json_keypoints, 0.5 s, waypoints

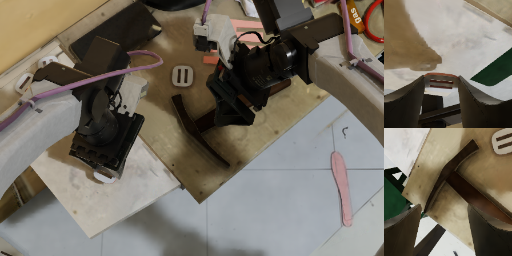R 300 -40 102, -2 69 -73, 91 -29 -31, 60. L 215 155 44, -1 -14 -99, -38 -91 13, 42. Camera -16 13 882, 34 0 -94, 0 -100 0
{"right": {"points": [303.1, -122.1, 189.2, 264.0, -27.8, 114.5, 336.5, -51.2, 89.9]}, "left": {"points": [215.7, 172.2, 162.8, 202.8, 127.1, 48.1, 226.5, 183.5, 39.9]}}

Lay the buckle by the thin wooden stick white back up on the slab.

{"right": {"points": [347.3, -87.6, 186.4, 284.7, -56.1, 81.1, 356.4, -19.7, 80.0]}, "left": {"points": [226.1, 169.2, 137.3, 214.0, 145.9, 17.5, 232.7, 192.9, 17.2]}}
